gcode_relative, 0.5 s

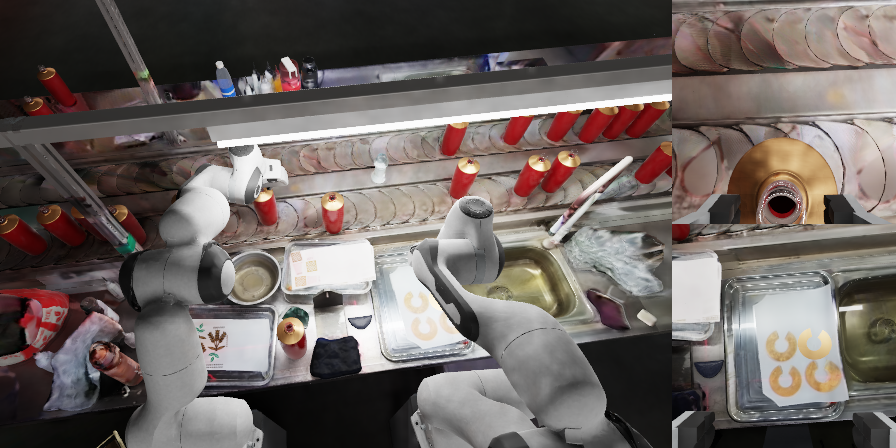R 329 -315 306, 1 2 -100, -5 -100 -2, 78. L 728 196 202, 25 0 -97, 0 -100 0, 46. Camera -108 -3 1247, 54 -4 -84, -9 -100 -1

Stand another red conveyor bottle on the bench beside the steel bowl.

T2 G91 G1 X-0.4 Y-0.2 Z5.7 A-0.1 B-0.4 C0.0 S0.0
